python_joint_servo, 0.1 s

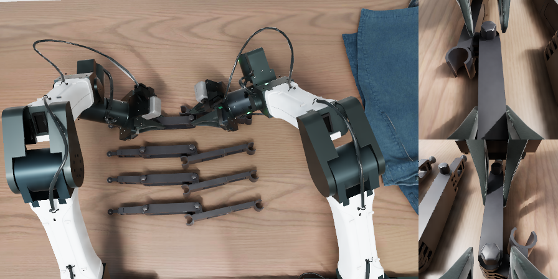R joints 22 134 85 -12 -62 -56, 397 62 43, -11 91 -41, 99 10 -4, 28. L joints 4 131 82 -47 54 97, 393 148 25, 1 -81 -59, -100 -2 1, 19. Camera 30 19 907, 34 1 -94, -2 -100 -2
right.servo_j([0.381, 2.344, 1.481, -0.212, -1.090, -0.981])
right.gripper.move(0.028)
left.servo_j([0.062, 2.290, 1.438, -0.823, 0.934, 1.688])
left.gripper.move(0.019)

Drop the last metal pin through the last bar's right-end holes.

right.servo_j([0.354, 2.314, 1.443, -0.201, -1.101, -0.984])
left.gripper.move(0.011)
